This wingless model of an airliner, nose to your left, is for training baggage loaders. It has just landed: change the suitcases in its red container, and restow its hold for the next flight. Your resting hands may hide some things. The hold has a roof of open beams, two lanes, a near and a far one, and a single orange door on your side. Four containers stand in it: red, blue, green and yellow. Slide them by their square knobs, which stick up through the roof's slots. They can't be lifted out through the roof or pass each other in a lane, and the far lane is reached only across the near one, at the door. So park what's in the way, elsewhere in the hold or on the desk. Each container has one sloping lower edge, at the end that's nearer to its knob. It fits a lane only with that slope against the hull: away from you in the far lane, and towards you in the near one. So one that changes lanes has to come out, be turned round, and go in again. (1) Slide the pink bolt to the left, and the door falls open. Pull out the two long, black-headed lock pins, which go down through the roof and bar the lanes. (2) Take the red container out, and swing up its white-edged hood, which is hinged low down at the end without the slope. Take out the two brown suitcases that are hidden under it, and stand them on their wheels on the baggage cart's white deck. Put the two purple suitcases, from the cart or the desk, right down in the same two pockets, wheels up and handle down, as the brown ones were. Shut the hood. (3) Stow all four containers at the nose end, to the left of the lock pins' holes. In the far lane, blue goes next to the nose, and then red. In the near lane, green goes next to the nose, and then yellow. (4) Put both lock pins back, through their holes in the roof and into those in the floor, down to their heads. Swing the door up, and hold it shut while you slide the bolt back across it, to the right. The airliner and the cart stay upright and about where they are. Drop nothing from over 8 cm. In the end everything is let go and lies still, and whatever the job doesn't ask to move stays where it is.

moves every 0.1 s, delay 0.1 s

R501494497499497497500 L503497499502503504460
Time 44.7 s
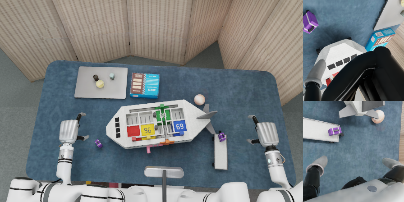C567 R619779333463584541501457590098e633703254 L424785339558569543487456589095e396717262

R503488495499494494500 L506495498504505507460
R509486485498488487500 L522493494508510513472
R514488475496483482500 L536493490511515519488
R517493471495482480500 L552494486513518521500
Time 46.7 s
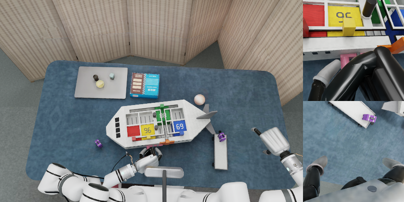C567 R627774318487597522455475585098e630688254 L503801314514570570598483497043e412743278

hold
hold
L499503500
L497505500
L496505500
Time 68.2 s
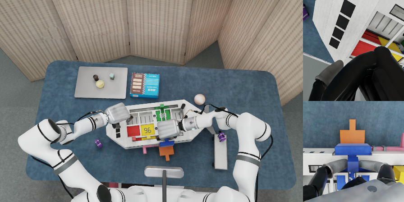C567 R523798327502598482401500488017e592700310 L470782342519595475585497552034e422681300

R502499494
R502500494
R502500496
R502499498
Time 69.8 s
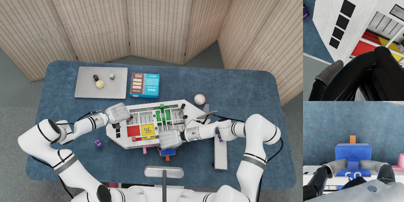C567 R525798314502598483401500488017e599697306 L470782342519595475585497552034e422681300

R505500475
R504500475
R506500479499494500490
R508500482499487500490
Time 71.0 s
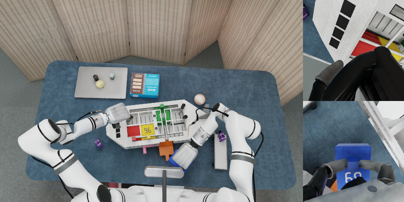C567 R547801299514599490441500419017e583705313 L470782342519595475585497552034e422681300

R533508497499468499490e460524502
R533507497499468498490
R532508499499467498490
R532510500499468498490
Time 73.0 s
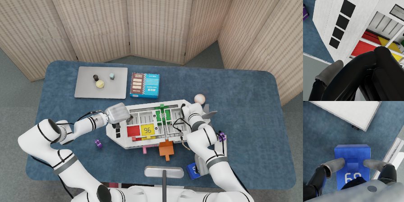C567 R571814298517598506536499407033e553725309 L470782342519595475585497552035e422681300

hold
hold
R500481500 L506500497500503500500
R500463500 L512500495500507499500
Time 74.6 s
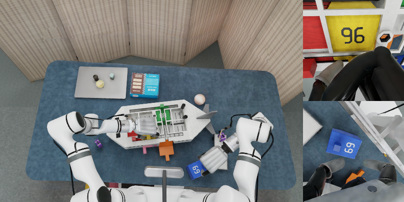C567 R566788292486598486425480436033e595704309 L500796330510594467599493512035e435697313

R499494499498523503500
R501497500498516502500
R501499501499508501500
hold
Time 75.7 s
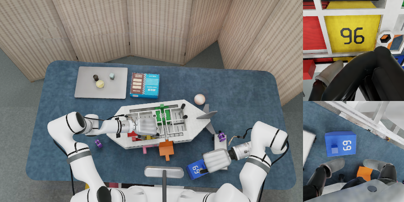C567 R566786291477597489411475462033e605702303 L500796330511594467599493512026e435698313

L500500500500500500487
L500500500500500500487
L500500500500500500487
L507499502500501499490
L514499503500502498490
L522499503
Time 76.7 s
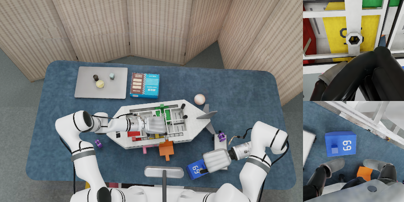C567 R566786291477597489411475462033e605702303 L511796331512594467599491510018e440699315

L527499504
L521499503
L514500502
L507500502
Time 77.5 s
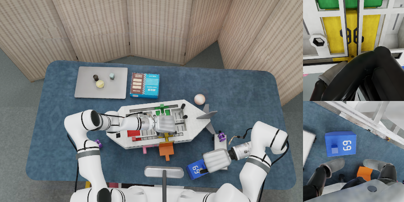C567 R566786291477597489411475462033e605702303 L522796333512594467599491510018e447701317

hold
L504499500
L507499500
L508499501
L508500501
L508500501
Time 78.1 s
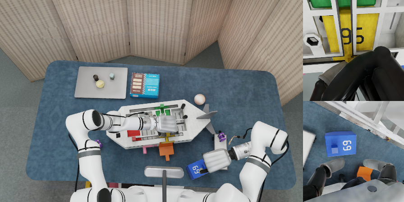C567 R566786291477597489411475462033e605702303 L525796333512594467599491510018e448701317

L506500500
L503499501
hold
hold
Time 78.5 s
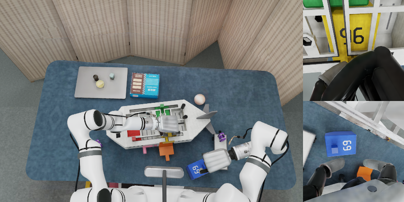C567 R566786291477597489411475462033e605702303 L526796333512594467599491510018e450701318

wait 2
L506500502501499500490
L512500503
L519500502
L523500503
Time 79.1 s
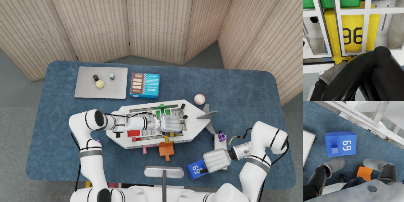C567 R566786291477597489411475462033e605702303 L530796333512594468599491511018e451701318

L525500503
L524500503
L519500502
L514500501
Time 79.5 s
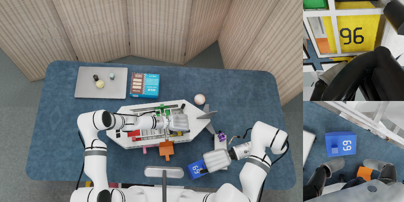C567 R566786291477597489411475462033e605702303 L539796335512594468599491511018e457703318

L507500501499499500527
L502500500499500500527
L500500500500500500516
L499502500501500500505
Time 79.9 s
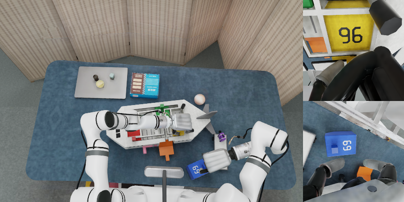C567 R566786291477597489411475462033e605702303 L542795335513593467599491512032e459703318

L499502499
L499501499
hold
hold
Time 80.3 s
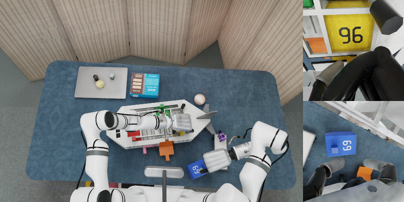C567 R566786291477597489411475462033e605702303 L542796335513594467599491511034e459704318

hold
hold
hold
L500489500
L500479500
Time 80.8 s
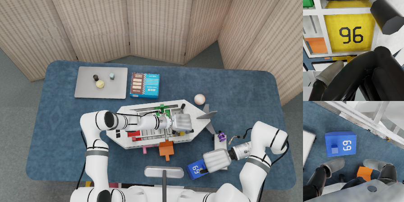C567 R566786291477597489411475462034e605702303 L542795334512594467599491512034e459702318

L491472516505500503500
L479473530509500506500
L469482543512500507500
L465491547512500508500
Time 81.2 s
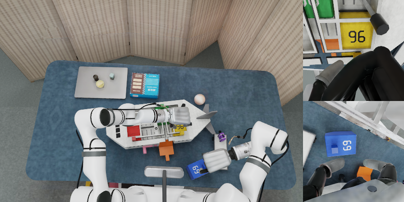C567 R566786291477597489411475462034e605702303 L537785343508596475599494511034e457693317

L464498548511500508500
L465501548511501507500
L468509541511501507500
L472516534510500507500
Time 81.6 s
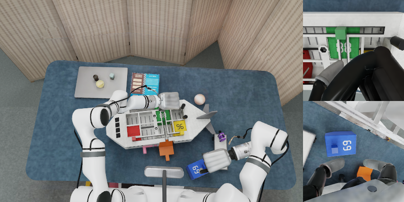C567 R566786291477597489411475462034e605702303 L523784363499600492599502511034e456692317

L485522518506500505500
L494524505502500503500
L500522498
L500518500
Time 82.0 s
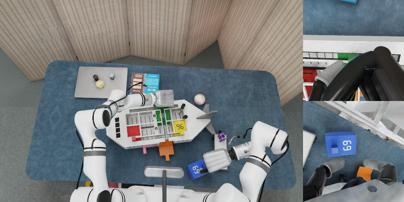C567 R566786291477597489411475462034e605702303 L518792370493600499599507512034e456698318

L500510499
L501504499
L501500500
hold
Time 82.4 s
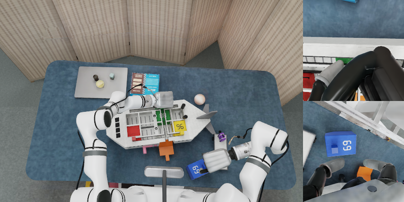C567 R566786291477597489411475462034e605702303 L518796371493600500599507512034e457702318

hold
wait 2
L500500500500500500464
L500500500500500500464
L500500500500500500487
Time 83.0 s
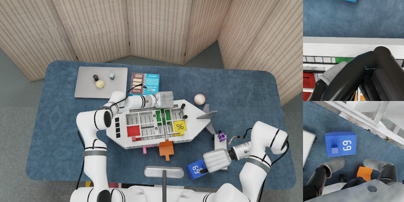C567 R566786291477597489411475462034e605702303 L518796370493600499599507512017e457702318

L500500500500500500487
L500500500500500500487
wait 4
L500499500500501499490
L499498500501501498490
hold
hold
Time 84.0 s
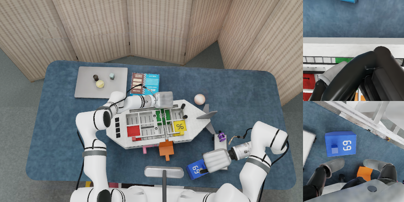C567 R566786291477597489411475462034e605702303 L518796370494600500599506511017e456702318

hold
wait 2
L501499498
L502500495
L502500493
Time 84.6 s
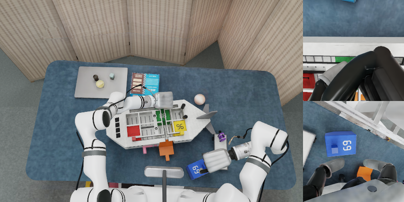C567 R566786291477597489411475462034e605702303 L518795369495600500599505511018e455702318

L501500493
L500500493
L501500493
L501500493
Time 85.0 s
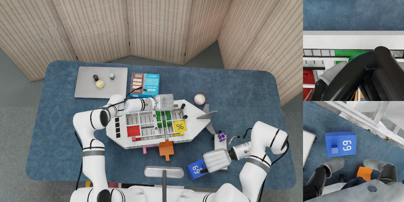C567 R566786291477597489411475462034e605702303 L519795366495600500599505511018e454700318

L501500493
L500500493
L500500493
L501500493
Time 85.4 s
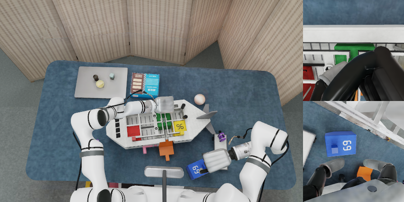C567 R566786291477597489411475462034e605702303 L519795363495600500599505511018e453699318

L501500493
L501500493
L501500496
L501500495
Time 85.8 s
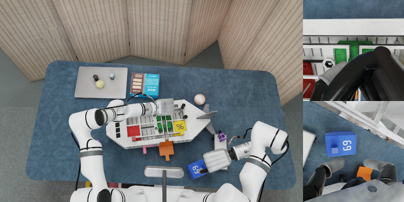C567 R566786291477597489411475462034e605702303 L519795361495600500599505511018e451698318

L500500494
L501500493
L501500493
L501500492
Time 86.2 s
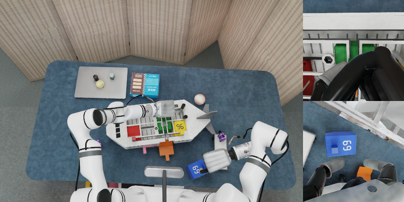C567 R566786291477597489411475462034e605702303 L519795359495600501599505511018e450698317

L501500492
L501500493
L501500493
L501500493
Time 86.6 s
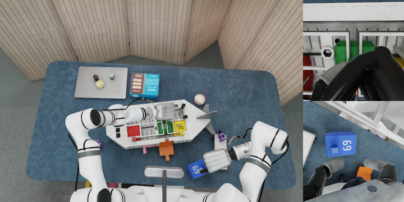C567 R566786291477597489411475462034e605702303 L520795355495600501599505511018e448698317

L501500492
L501500492
L502500493
L501500493
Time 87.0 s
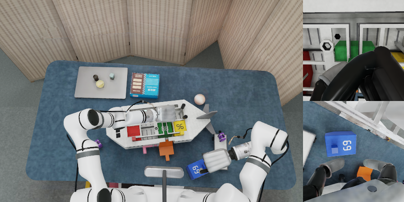C567 R566786291477597489411475462034e605702303 L520795352495600501599505511018e447697317

L501500495
L501500495
L501500493
L501500492
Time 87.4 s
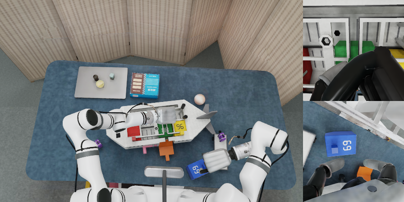C567 R566786291477597489411475462034e605702303 L520795350495600501599505511018e446697317

L501500492
L501500493
L502500492
L502500492
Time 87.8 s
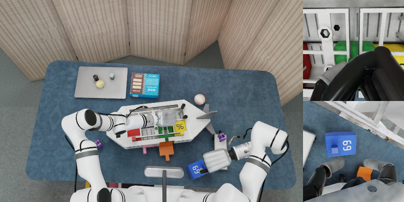C567 R566786291477597489411475462034e605702303 L521795347495600501599505511018e445697316

L502500492
L501500493
L501499493
L501499492
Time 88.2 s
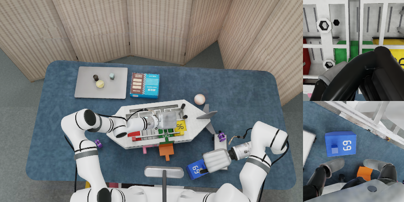C567 R566786291477597489411475462034e605702303 L521795344495600501599505511018e445697316

L502500492
L502500492
L501500495
L502500494
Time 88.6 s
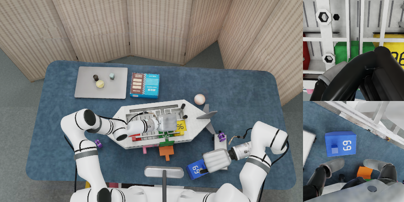C567 R566786291477597489411475462034e605702303 L521795341495600500599505511018e445697316

L501500493
L502500492
L502500493
L502500492
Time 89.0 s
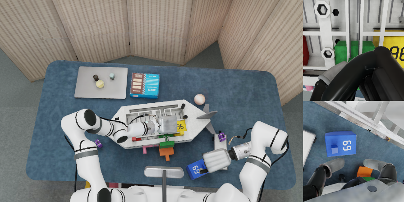C567 R566786291477597489411475462034e605702303 L522795339495600500599505511018e445697316

L502500491
L502500491
L502500492
L502500492
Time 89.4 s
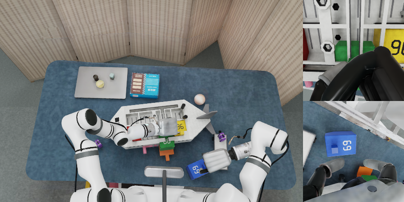C567 R566786291477597489411475462034e605702303 L522795336495600500599505511018e446696316

L502500491
L500500500
L500500500
hold
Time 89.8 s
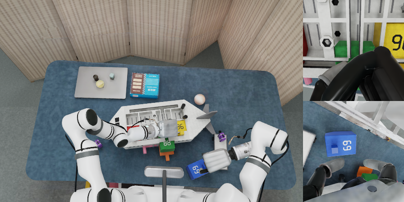C567 R566786291477597489411475462034e605702303 L522795335495600500599505511018e446696316

L500500497
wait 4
L501500500
L502500501
L502500498
L502500494
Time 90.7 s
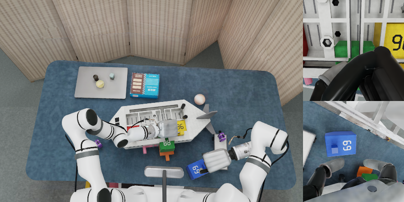C567 R566786291477597489411475462034e605702303 L522795334495600500599505511018e446696316

L502500492
L503500491
L503500493
L500500500500500500490
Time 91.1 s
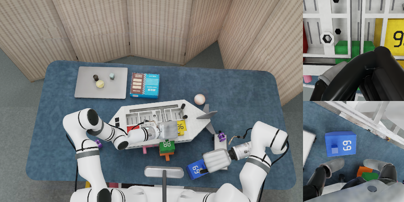C567 R566786291477597489411475462034e605702303 L522795333495600501599505512018e447696317

L500500500
hold
L501500498
hold
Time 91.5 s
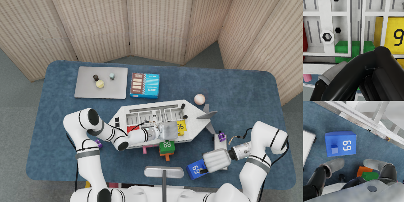C567 R566786291477597489411475462034e605702303 L522795332495600501599505512018e447696317

hold
L502501499498501500490
L503502500
L501501502
hold
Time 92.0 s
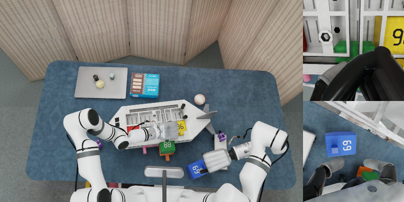C567 R566786291477597489411475462034e605702303 L523796332495600500599505511018e447696317

hold
hold
hold
hold
hold
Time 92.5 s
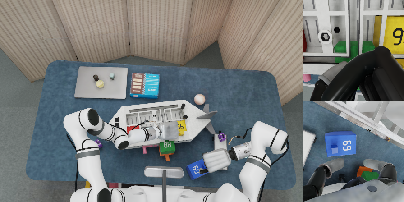C567 R566786291477597489411475462034e605702303 L523796332495600500599506511018e447696317

L500500499499500499490
L501500497
hold
hold
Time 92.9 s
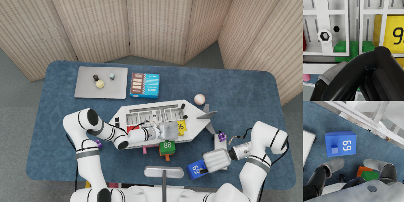C567 R566786291477597489411475462034e605702303 L523796332495600499599505511018e447697317

hold
hold
L501500492
L502500484501500500490
L503501476
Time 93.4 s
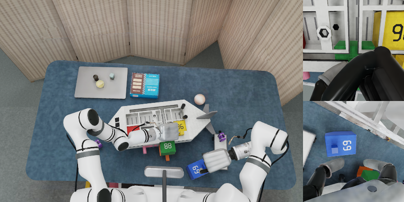C567 R566786291477597489411475462034e605702303 L523795329495600500599505511018e448697317

L503501474
L504501473
L504501473
L502492473499504500490
